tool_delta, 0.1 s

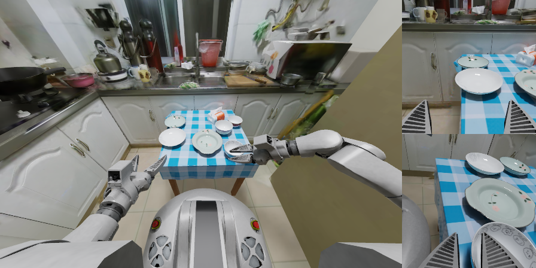R 163 472 357, -70 63 34, 24 -25 94, 35. L -224 424 308, 2 33 94, 100 -2 -1, 119. Base. Head 0 42. Camera 535, 0 67 74, 100 0 0

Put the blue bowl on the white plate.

R491500508500500500499 L500500500 B500500500
